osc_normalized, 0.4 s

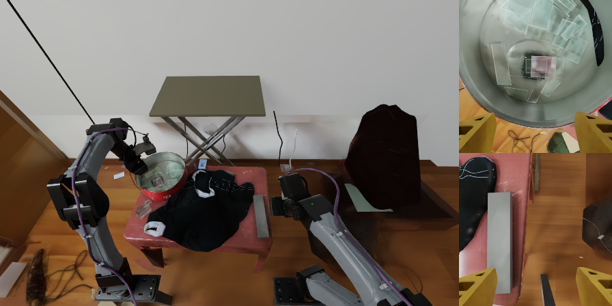R 245 -249 148, 49 2 -87, 5 -100 1, 61. L 420 338 158, 17 -18 -97, -78 -63 -2, 60. Camera -91 -66 830, 66 3 -75, 2 -100 -2

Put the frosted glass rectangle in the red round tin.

[0.000, 0.000, 0.000, 0.000, 0.000, 0.000, -0.33, -0.007, 0.017, 0.034, -0.034, -0.030, 0.002, -0.29]
